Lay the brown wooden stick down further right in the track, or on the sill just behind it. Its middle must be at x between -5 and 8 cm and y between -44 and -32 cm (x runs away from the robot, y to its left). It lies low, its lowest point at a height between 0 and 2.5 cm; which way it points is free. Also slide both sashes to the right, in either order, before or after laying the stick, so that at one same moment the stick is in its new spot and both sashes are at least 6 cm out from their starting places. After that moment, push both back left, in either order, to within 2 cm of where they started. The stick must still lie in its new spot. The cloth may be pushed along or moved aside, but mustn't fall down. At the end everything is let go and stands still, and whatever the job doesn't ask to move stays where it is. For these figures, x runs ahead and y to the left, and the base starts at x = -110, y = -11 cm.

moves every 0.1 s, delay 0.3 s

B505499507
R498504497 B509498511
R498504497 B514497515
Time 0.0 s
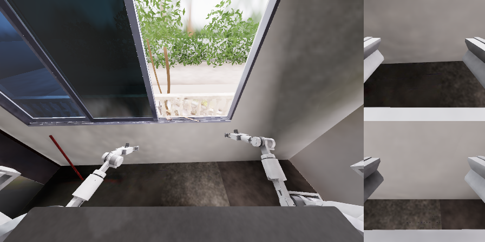C541 R611686413501565576600496502076e615643273 L381709394501571570600500498076e377646256 E500541

R499502499 B518496517
R499502499 B520495518
R498503498 B520495519
R499502499 B520494519
B520494519
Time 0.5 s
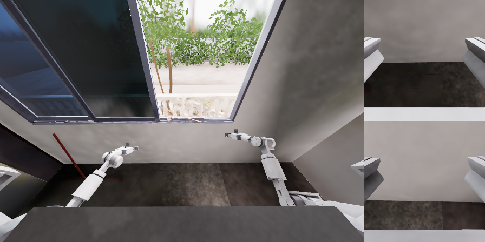C542 R606684416500565576600496503076e612642275 L377708394501571570600500499076e373645256 E500541

B520494519
B520494519
B520495519
B519495519
B519495519
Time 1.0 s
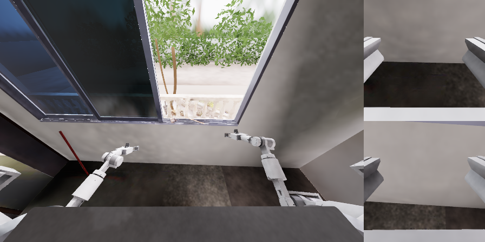C541 R612686416500565576600496504076e619644274 L383710391500571570600500500076e381646254 E500541

B519494519
B519494520
B520494520
B520494519
B520495519
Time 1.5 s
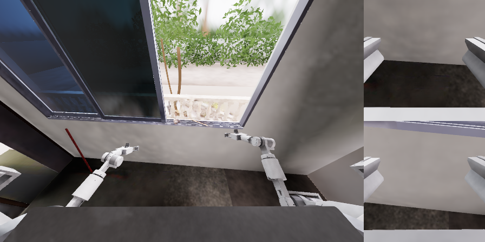C540 R612683419501565576600496503076e618641278 L383707397501571570600500499076e379644260 E500541

B520495519
B520495519
B520494519
B519494519
B519494520
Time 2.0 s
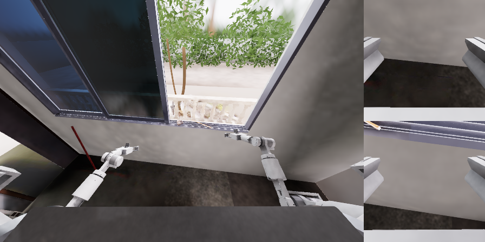C541 R611683418500565576600496503076e617641277 L382707395500571570600500499076e379643257 E500541

B519494520
B519494520
B520494519
B520494519
B520494519
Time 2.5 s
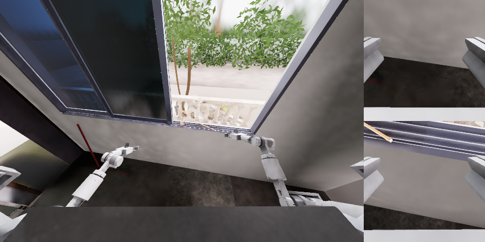C541 R611684416500565576600496503076e618642275 L382708393500571570600500499076e379644256 E500541

B520494519
B519495519
B519495519
B519495519
B519495519
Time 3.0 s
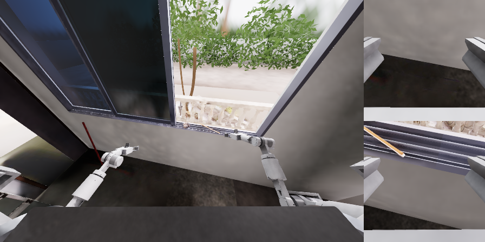C541 R613687416500565576600496503076e619645275 L384711394501571570600500499076e380647257 E500541

B520495519
B520495520
B520495520
B520495520
B520496519
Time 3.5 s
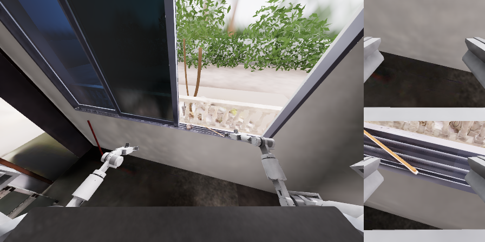C541 R612683417500565576600496503076e618641276 L383707395501571570600500499076e380643258 E500541

B520496519
B520496519
B520496519
B520497519
B520497519
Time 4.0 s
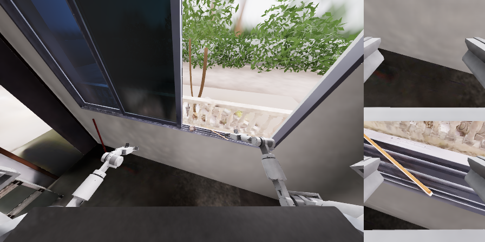C541 R613685413500565576600496503076e619643272 L384709392501571570600500499076e380645254 E500541

B520497519
B520497519
B520497520
B520497519
B520497520
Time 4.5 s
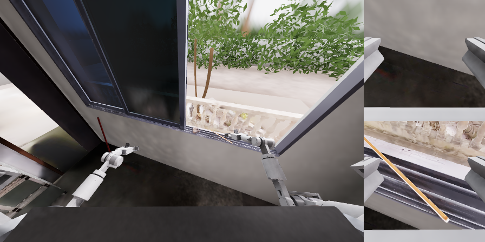C541 R613683417501565576600496502076e618641276 L383707397501571570600500498076e379643259 E500541

B520497519
B520497519
B520497519
B520497519
B520496520
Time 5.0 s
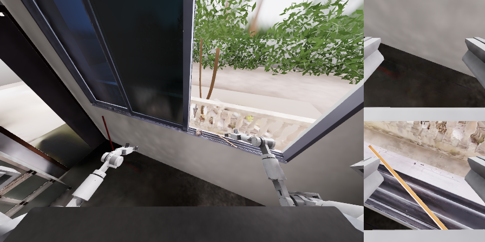C541 R614682420500565576600496504076e621640279 L385706396500571570600500500076e383642258 E500541

B520496520
B520496519
B520497519
B520497519
B521497519
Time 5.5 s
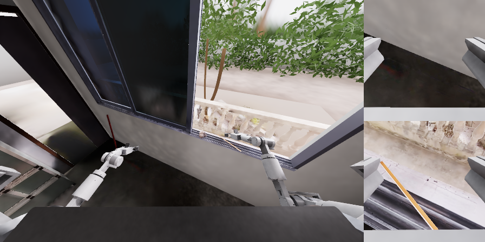C541 R613684416500565576600496503076e620642275 L384708394501571570600500499076e381644256 E500541

B521497519
B521497520
B520497520
B515497514
B510498509
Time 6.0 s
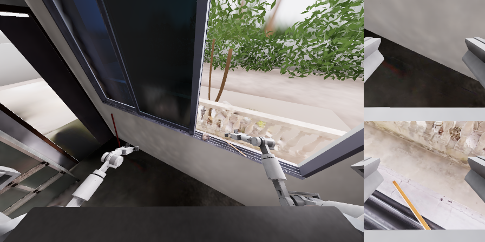C540 R612681421500565576600496504076e619639279 L383705397500571570600500500076e381642259 E500541

B506499505
hold
hold
hold
hold
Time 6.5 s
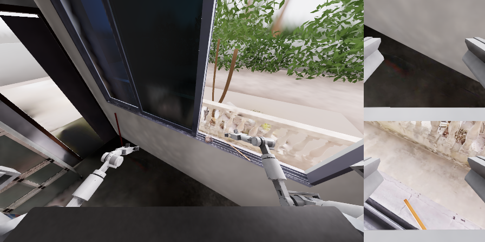C541 R614688413501565576600496502076e620646272 L384712392501571570600500499076e380648254 E500541

R497503499498498500500e502499503
R491511497494494498500e510497511
R486519494489489496500e519493521
R487526487484484494500e527489529
R495529478479481492500e533484535
R508528468476480491500e537479538
R523522460475482490500e539475536
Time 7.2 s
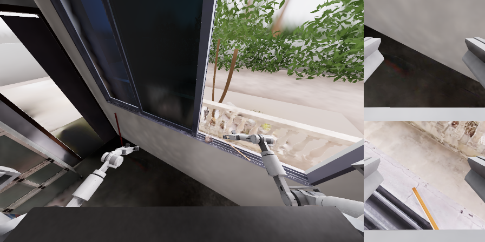C541 R608697409493576565598493519076e626643279 L384712392501571570600500498076e380648254 E500541

R537515455475484490500e538472533
R544506455476486492500e535471528
R544497459479490494500e530474523
R537493467484494496500e523479516
R523494480491497498500e514487508
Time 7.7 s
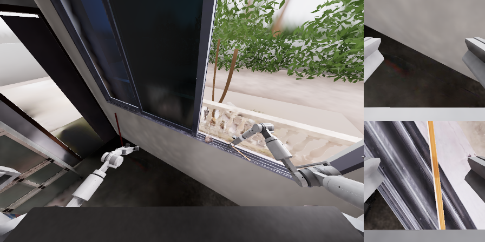C541 R620708387493598521584494554076e643632295 L384712392501571570600500498076e380648254 E500541

R509497493497499499500e506495503
R502499499
hold
hold
hold
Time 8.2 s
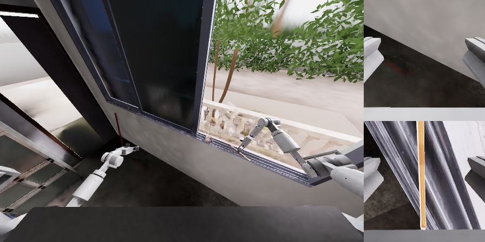C541 R631706378497600506581499559076e652625301 L384712392501571570600500498076e380648254 E500541

R500502500500500500460
R499504500500500500460
R499504500499500500460
R499504500499500500479
R499503500
R499503500
R500503500
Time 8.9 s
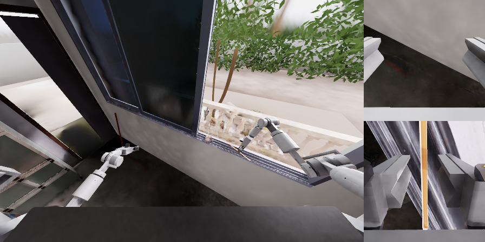C541 R630707377497600504581500559022e651625301 L384712392501571570600500498076e380648254 E500541

R499504500
R499504500
R500504500
R500503500500499500500
R500503500
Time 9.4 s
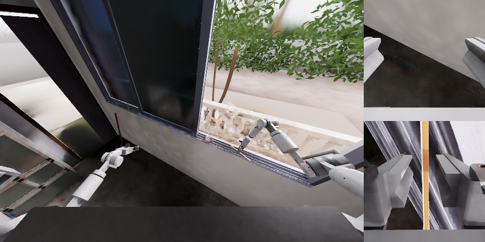C541 R630709378497600504581500559023e650625301 L384712392501571570600500498076e380648254 E500541

R500504500
R500503500
R500503500
R500503500
R500503500
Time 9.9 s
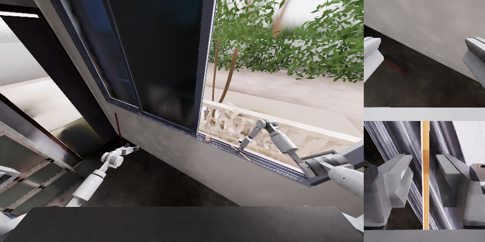C541 R630710378496600504580500559023e650625301 L384712392501571570600500498076e380648254 E500541

R500503500
R500503500
R500500500
hold
hold
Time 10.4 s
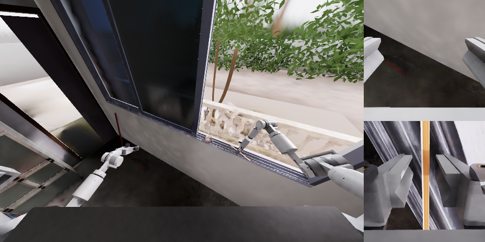C541 R630711378496600504581500559023e650626301 L384712392501571570600500498076e380648254 E500541

hold
R500499500
R500497500
hold
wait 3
R500500500500500500477
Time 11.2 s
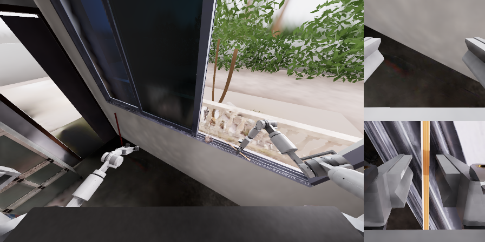C541 R629711378496600505580500560023e650626301 L384712392501571570600500498076e380648254 E500541

R500500500500500500477
R500500500500500500487
R500501500500500500494
R500501500500500500494
R500500500500500500494
hold
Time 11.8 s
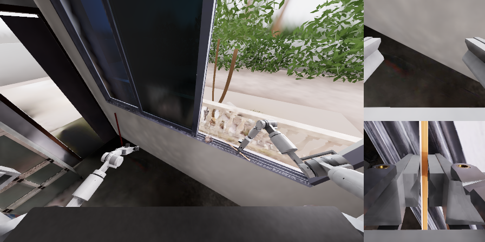C541 R629711378496600505580500560007e650625301 L384712392501571570600500498076e380648254 E500541

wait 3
R500496500
R500492500
R500485500
R500479500
R500486501
R500496501
hold
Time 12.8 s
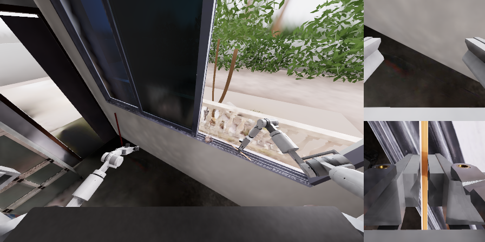C541 R630706377497600504580500560007e651625301 L384712392501571570600500498076e380648254 E500541

hold
R508502497500497500494e508498497
R528505490500490499494e526491489
R551507480500482498494e546481480
R566507469499479497494e557472472
R570504463498480497494e557466469
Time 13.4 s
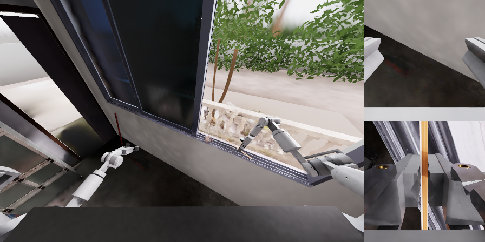C541 R634705376497600504575500566007e657621299 L384712392501571570600500499076e380648254 E500541

R561500465498483498494e547467473
R541499476498490499494e529477482
R517499490499496500494e511490493
R503500498
hold
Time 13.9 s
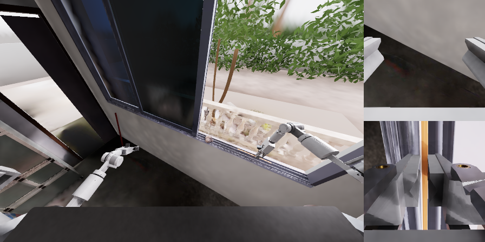C541 R665707360500600501550500586007e678609288 L385712393501571570600500498076e380648255 E500541

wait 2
R500501501499500499494
R500503501499500497494
R500504502499500497494
R500504501498500497494
R499504501498500497494
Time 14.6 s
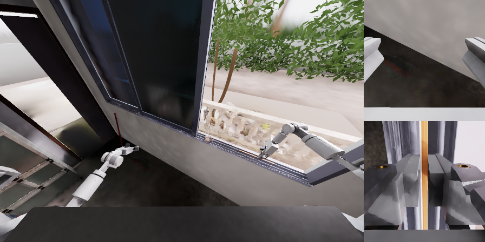C541 R665707360501600501549499587007e680608288 L384712392501571570600500498076e380648254 E500541

R499504501
R500504501499500498494
R501504501498500497494
R500504501498500497494
R499504501499500497494
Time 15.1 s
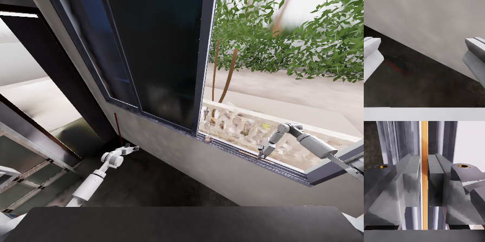C541 R664709361505600498549499587007e677609290 L384712392501571570600500498076e380648254 E500541

R500503501499500497494
R500503501
hold
hold
hold
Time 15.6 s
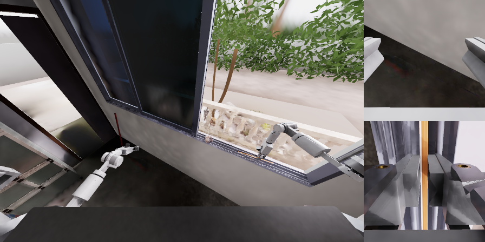C541 R664711361510599496549499587007e675611293 L384712392501571570600500498076e380648254 E500541

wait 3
R500499500499500500515
R500499500499500500515
R500498501500500500513
R500498500
R499488500
R498477501
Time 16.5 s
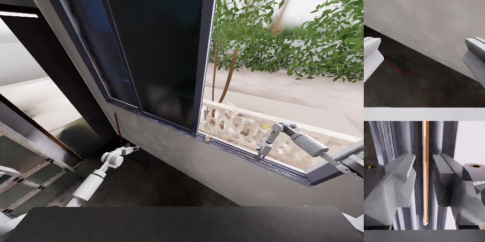C541 R664711361510599496549499587019e675610294 L384712392501571570600500498076e380648254 E500541

R495469504
R492466506
R495479505
R499494502
hold
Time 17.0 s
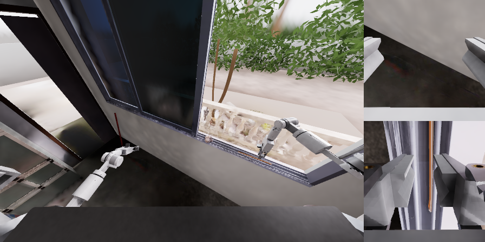C541 R662699362510599495549499587019e676608295 L384712392501571570600500498076e380648254 E500541

hold
R491493505501500502540
R483488509503500505540
R471480516505500509540
R463474521507500512525
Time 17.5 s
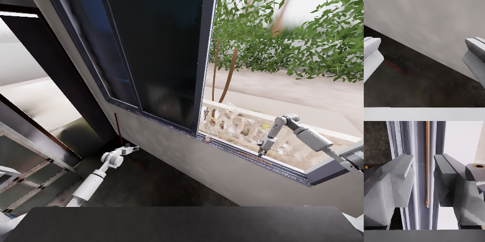C541 R661697363509599496549499587030e676607296 L384712392501571570600500498076e380648254 E500541

R460471523507500513513
R461471522507500513505
R460471523507500513500
R460471523507500513500
R460472522507500513500
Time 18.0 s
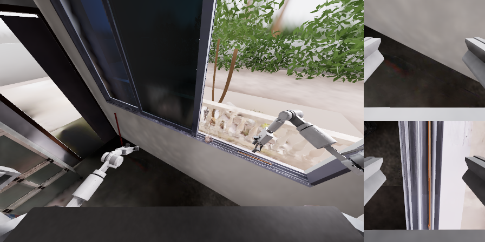C541 R642684373488599507549500587073e676606297 L384712392501571570600500498076e380648254 E500541

R460472522508500513500
R460471523508500513500
R460471522507500513500
R459471523507500513500
R459471523507500513500
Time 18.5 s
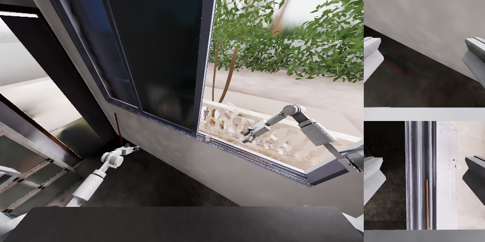C541 R622668385466592520549499587073e674607298 L384712392501571570600500498076e380648254 E500541

R459471522507500513500
R459471522507500513500
R459471522507500513500
R460471522507500513500
R460471522508499513500
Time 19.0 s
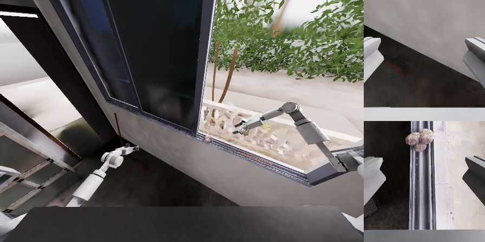C541 R600653396445578532550500587073e668611301 L384712392501571570600500498076e380648254 E500541

R459471522508499513500
R459471522507500513500
R459471522507500513500
R460470522507500513500
R459470522507500513500
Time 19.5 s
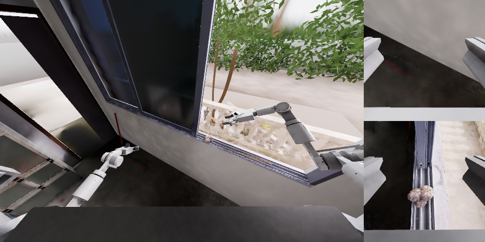C541 R579638408429557541550499587073e658616305 L384712392501571570600500498076e380648254 E500541

R459471522507500513500
R459471521507500513500
R467476517505500510500
R476482512504499508500
R488491506502499504500
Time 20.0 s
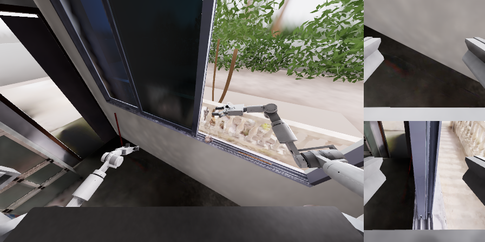C541 R558622420418533547550499587073e645621310 L384712392501571570600500498076e380648254 E500541

R496498501
hold
hold
hold
R489491509
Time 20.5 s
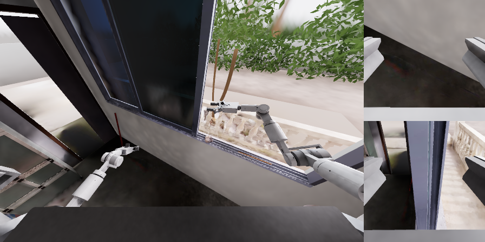C541 R552617423416526548549500587073e636622314 L384712392501571570600500498076e380648255 E500541

R478483517501501500500
R472478519
R470478517
R472480516
R475482514
R481486510
R485489508
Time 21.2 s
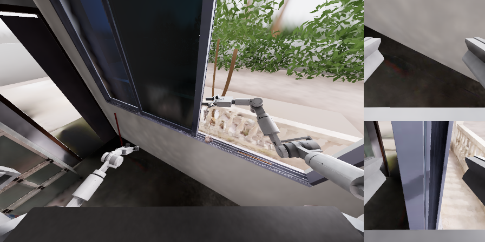C541 R539607432416525549550499587073e629617321 L384712392501571570600500498076e380648254 E500541

R492494504
R498498501
hold
hold
hold
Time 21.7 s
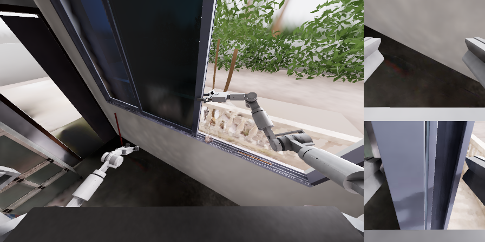C541 R533603435416525549550499587073e624612326 L384712392501571570600500498076e380648254 E500541

R499500500500499500460
R500500500500499500460
R500500500500500500460
R500500500500500500460
R500500500500500500460
R500500500500500500460
